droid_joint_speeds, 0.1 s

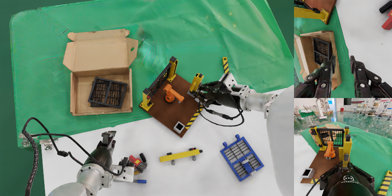R joints 51 31 -137 75 61 -30 59, 474 -60 52, 49 49 -72, 70 -71 -1, 20. L joints -36 -85 151 -122 2 28 -75, 319 280 125, 55 -16 -82, -80 20 -57, 29. Camera 148 184 988, 33 -5 -94, -15 -99 0

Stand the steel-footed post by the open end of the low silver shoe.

[-0.02, -0.04, 0.02, -0.01, -0.06, 0.02, 0.04, 1.00, 0.08, 0.01, -0.01, -0.01, 0.15, 0.02, -0.12, 0.75]
